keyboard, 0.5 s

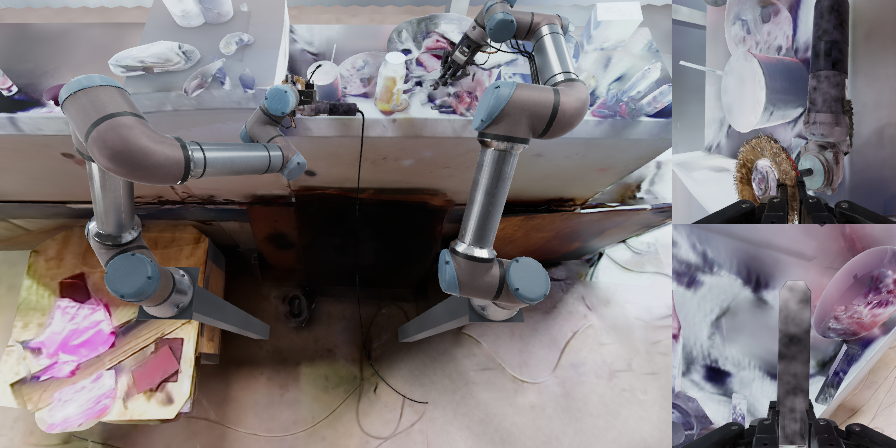R 397 997 970, -38 90 -20, 45 -1 -89, 20. L -144 946 858, 1 71 71, 0 71 -71, 9. Camera 1087, 0 93 37, 100 0 0

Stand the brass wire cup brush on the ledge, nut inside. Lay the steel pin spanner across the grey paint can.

R> a59 r115 w4 i1 e18 l1 x20 L> a37 r52 w20 i1 l1 x9
